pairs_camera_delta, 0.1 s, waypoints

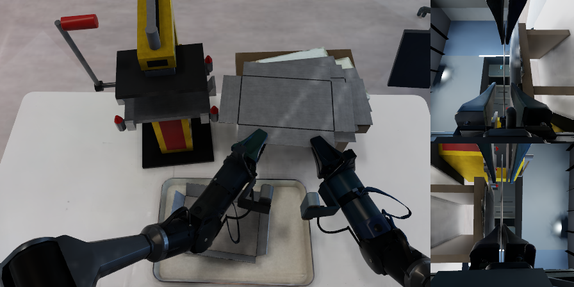R 197 1 710, -38 -80 47, -3 -50 -87, 2. L 86 -4 715, 58 -73 37, 4 48 88, 29. Camera 878, -3 -49 -87

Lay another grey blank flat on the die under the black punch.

R: position x=+0 y=+0 z=+0 rotation rx=+0.1 ry=-0.1 rz=+0.1 grip=-2 | L: position x=+0 y=-1 z=+1 rotation rx=+0.1 ry=-0.4 rz=+0.3 grip=-29
